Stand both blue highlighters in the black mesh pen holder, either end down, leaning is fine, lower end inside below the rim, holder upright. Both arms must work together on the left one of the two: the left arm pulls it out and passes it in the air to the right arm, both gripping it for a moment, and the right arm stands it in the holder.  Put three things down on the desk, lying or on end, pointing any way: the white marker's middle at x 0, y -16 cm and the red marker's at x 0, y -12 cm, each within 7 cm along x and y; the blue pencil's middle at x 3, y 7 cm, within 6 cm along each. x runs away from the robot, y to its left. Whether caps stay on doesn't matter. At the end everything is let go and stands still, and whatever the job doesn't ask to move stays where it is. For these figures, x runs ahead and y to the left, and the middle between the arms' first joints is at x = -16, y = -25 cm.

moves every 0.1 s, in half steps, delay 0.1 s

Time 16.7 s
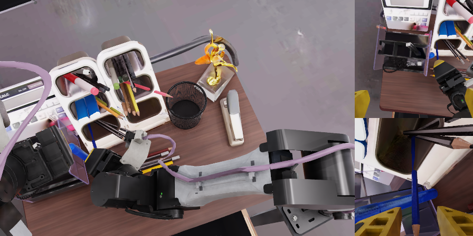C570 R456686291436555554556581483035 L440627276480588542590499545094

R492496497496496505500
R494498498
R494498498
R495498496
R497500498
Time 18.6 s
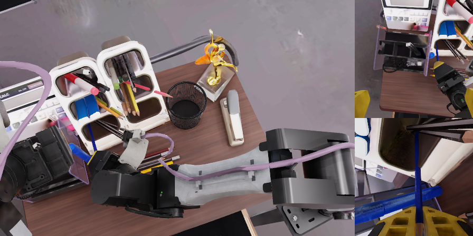C570 R455685291434555551555582483006 L440627276480588542590499545094

R502502501500502500495
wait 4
R509490494498504499495
R518478486498506499495
R528466476500508497495
R539452471501508496495
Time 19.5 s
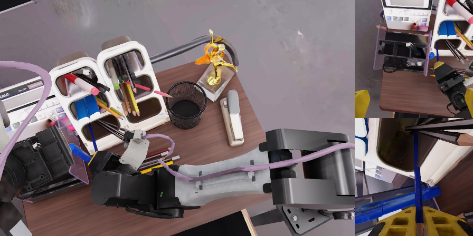C570 R456686291435555552555582482006 L440627276480588542590499545094

R546436452501506496495
R548426441
R550420432
R552422429502502501495
R565442421511482488495
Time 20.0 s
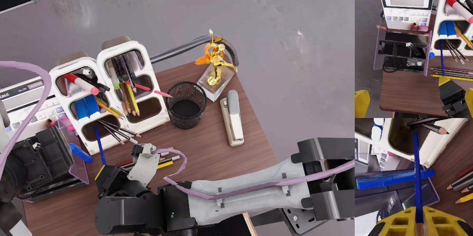C570 R462677280437557554557580483006 L440627276480588542590499545094

R577460413519464477495
R590492412530438463495
R590514412536416454495
R561516423544406460495
R531504428547402473495
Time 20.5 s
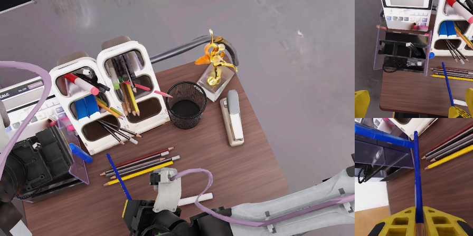C570 R478677264435563542573567513006 L440627276480588542590499545094

R497500443552400484495
R478502452553400492495
R462498460556398499495
R452494464556398504495
R437494468559400511495
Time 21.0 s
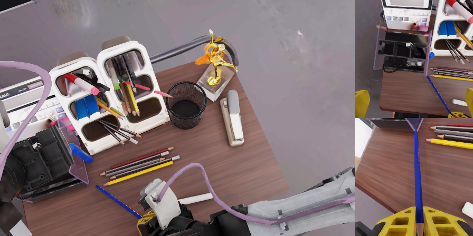C570 R480684257428565522558541570006 L440627276480588542590499545094

R431498466561400515495
R403490466563406526495
R379476468563412539495
R373486476548434543495
R374492482531454545495
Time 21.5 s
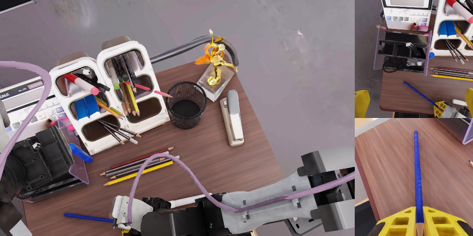C570 R468693256421561504512509599006 L440627276480588542590499545094

R416500483515470533495
R452506484506482522495
R479502482502486511495
R487504483501490506495
R490502483498490503495
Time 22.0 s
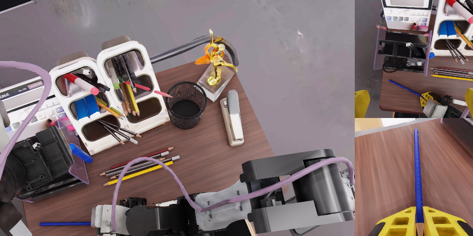C570 R457699256414551499498499600006 L440627276480588542590499545094

R492500484498492503495
R493498485497492500495
R493498485497492500495
R493500485497492500495
R493498485497492500495
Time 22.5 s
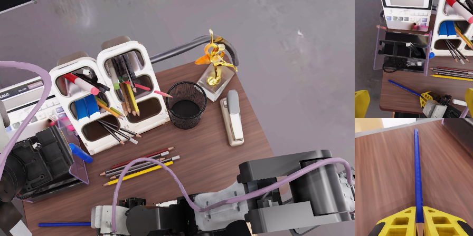C570 R457699256414550499498498600006 L440627276480588542590499545094

R495500486497494500495
R497500490
R499500494
hold
hold
